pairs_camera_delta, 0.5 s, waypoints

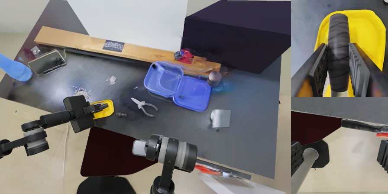R 49 210 635, 11 35 93, 98 10 -16, 80. L -220 53 777, 53 -14 84, 38 92 -9, 19. Camera 750, -13 -33 -93

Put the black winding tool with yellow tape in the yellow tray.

R: position x=+0 y=-2 z=-1 rotation rx=+0.1 ry=+0.0 rz=+0.1 | L: position x=+2 y=+4 z=+6 rotation rx=-0.9 ry=+0.4 rz=-0.6 grip=+12
